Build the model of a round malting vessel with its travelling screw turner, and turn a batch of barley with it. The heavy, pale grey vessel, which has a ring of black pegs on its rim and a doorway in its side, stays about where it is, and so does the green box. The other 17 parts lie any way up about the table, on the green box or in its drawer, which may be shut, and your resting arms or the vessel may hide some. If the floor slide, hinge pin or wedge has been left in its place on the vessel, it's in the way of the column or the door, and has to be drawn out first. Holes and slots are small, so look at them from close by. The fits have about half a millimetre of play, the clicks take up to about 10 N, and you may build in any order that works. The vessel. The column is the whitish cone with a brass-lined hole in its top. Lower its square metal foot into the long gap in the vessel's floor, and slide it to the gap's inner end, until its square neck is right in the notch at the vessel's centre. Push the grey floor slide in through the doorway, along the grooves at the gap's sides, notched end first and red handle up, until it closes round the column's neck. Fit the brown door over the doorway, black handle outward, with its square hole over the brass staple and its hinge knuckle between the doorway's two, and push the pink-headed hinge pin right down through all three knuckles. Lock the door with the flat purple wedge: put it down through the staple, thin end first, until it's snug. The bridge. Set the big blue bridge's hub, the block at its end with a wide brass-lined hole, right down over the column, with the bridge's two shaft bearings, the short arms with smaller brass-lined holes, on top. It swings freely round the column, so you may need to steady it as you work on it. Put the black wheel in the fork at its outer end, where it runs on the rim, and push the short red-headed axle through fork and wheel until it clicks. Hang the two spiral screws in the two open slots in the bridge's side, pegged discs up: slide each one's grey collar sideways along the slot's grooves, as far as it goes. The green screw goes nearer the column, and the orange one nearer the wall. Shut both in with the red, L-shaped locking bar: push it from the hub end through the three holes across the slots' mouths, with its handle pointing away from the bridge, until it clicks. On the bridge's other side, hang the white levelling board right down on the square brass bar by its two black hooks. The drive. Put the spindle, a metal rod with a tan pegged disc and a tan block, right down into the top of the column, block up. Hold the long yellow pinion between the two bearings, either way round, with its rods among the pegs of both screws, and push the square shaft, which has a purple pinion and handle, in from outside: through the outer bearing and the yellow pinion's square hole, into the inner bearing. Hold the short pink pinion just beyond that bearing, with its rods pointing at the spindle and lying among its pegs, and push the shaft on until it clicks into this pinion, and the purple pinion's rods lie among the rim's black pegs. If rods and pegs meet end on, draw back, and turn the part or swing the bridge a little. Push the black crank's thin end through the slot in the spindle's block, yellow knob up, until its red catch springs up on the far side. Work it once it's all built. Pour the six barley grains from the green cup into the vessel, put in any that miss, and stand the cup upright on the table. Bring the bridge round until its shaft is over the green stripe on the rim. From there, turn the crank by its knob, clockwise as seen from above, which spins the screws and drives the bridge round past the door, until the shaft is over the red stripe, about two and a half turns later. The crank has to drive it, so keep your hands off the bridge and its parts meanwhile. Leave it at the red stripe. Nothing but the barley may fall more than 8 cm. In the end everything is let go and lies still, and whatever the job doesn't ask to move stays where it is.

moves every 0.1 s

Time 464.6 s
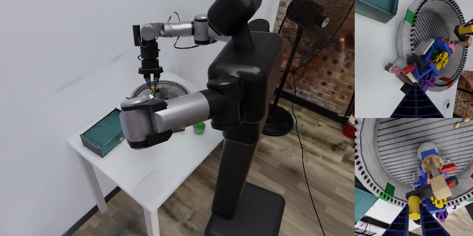C544 R467716527502597474600500509018e528644549 L473717482491576564534441574000e469629380

R493500519
R497500520
R501500520
R505500520
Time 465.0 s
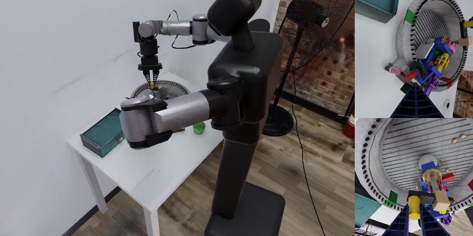C544 R465716536502597474600501509018e526642547 L473717482491576564534441574000e469629380

R508500518
R512500518
R514500515
R517500510
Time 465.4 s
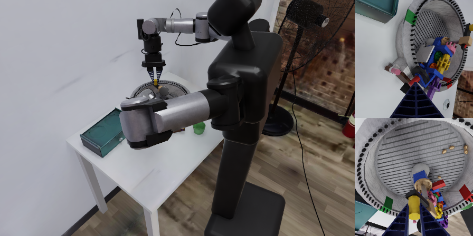C544 R471716543502597475600500508018e531642552 L473717482491576564534441574000e469629380

R518500507
R519500503
R520500500
R520501496
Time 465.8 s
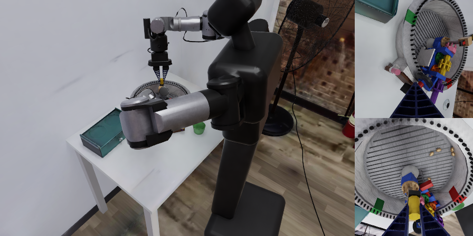C544 R478716544502597475600500508018e539643560 L473717482491576564534441574000e469629380

R519500493
R518500490
R516500487
R513500484
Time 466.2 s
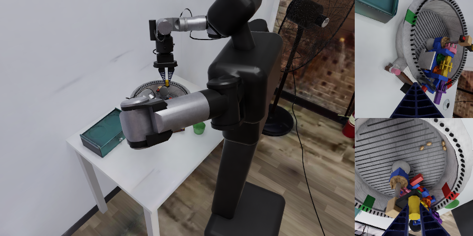C544 R485716540502597475600500508018e546644565 L473717482491576564534441574000e469629380

R511500482
R507500481
R504500480
R499500481
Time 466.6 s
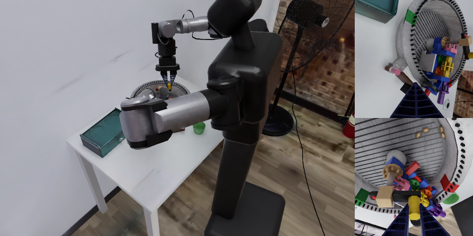C544 R488716532502597474600500508018e548645566 L473717482491576564534441574000e469629380

R496500480
R492500481
R490500482
R486500486
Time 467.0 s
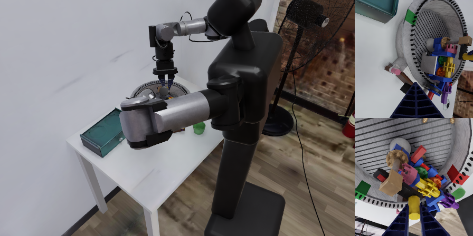C544 R484716524502597474600500508018e544645563 L473717482491576564534441574000e469629380

R484500488
R482500492
R482500495
R481500499
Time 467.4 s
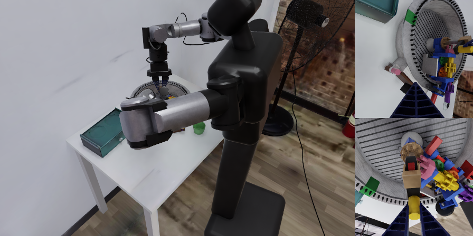C544 R476716521502597474600500508018e537645558 L473717482491576564534441574000e469629380

R480500502
R481500506
R482500509
R484500512
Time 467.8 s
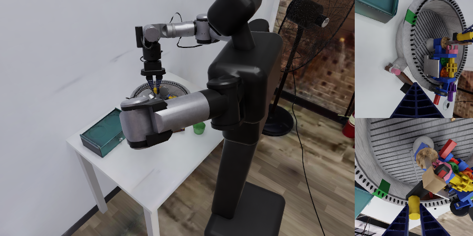C544 R469716524502597474600500509018e531644552 L473717482491576564534441574000e469629380

R486500515
R490500518
R492500519
R496500511
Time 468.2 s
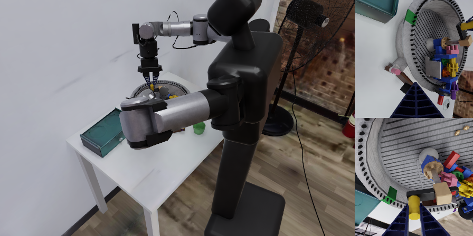C544 R465716531502597474600501508018e527643547 L473717482491576564534441574000e469629380

R499500510
R501500512
R501500512
R501500507
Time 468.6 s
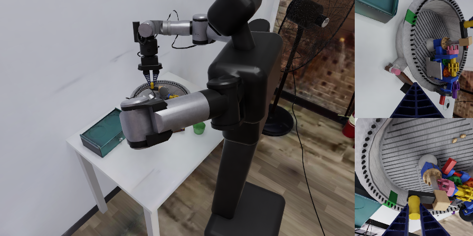C544 R465716535502597474600501508018e526642546 L473717482491576564534441574000e469629380

R502500505
R503500505
R503500506
R503500506
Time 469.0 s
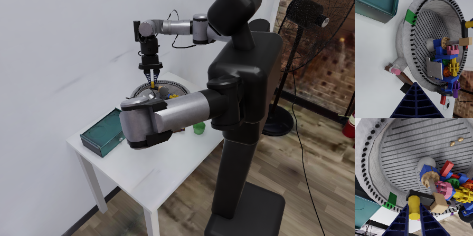C544 R466716537502597475600501508018e526642547 L473717482491576564534441574000e469629380

R504500506
R504500506
R503500504
R502500501
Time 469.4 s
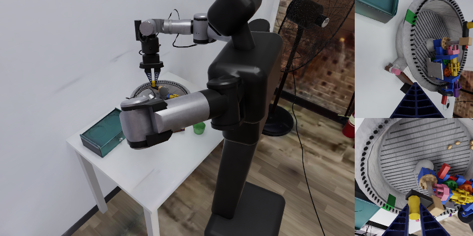C544 R467716539502597475600500508018e527642548 L473717482491576564534441574000e469629380

hold
hold
hold
hold
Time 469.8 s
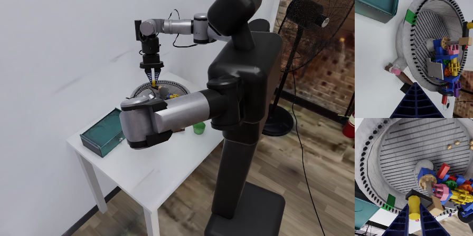C544 R467716539502597474600500508018e527642548 L473717482491576564534441574000e469629380

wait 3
R500500500500500500518
R500500500500500500518
R499500500500500500514
hold
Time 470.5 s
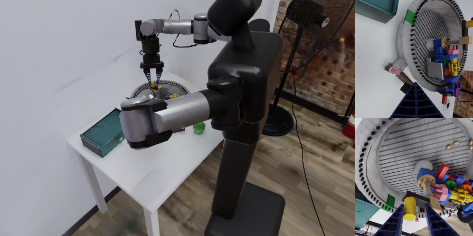C544 R467716539502597474600500508034e527642548 L473717482491576564534441574000e469629380

hold
hold
hold
R499490503
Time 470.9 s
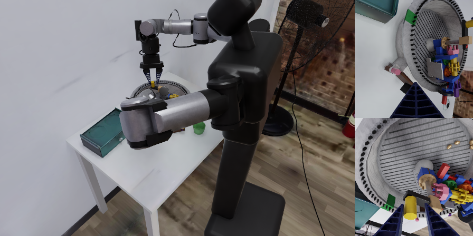C544 R467716539502597474600500508034e527642548 L473717482491576564534441574000e469629380

R500480506
R497474501
R495472496
R490471481
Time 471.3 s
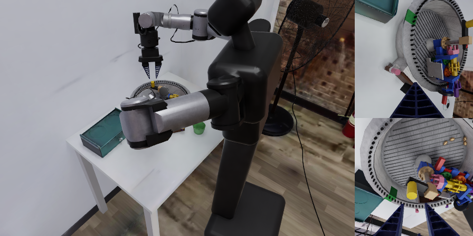C544 R466706538502597475600500508034e526637547 L473717482491576564534441574000e469629380

R487472470
R486473463
R487472465
R492483480
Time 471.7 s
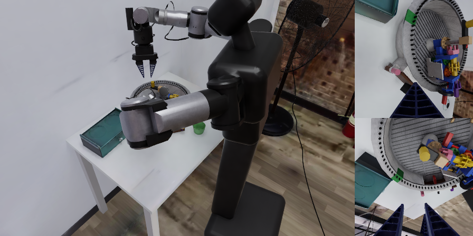C544 R461695525502597474600500508034e522632541 L473717482491576564534441574000e469629380

R497495494
hold
hold
hold
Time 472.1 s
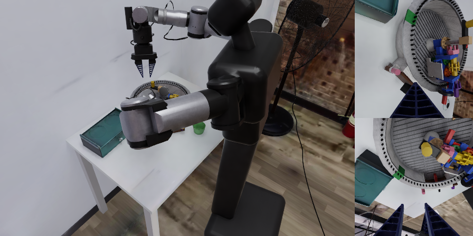C544 R460694524502597474600500508034e521631540 L473717482491576564534441574000e469629380

hold
hold
hold
hold
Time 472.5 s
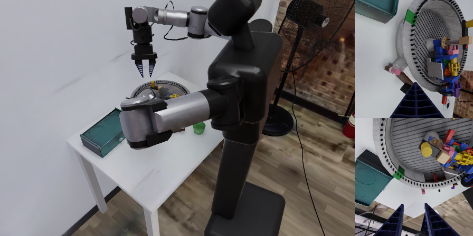C544 R460694524502597474600500508034e521631540 L473717482491576564534441574000e469629380

hold
hold
hold
hold
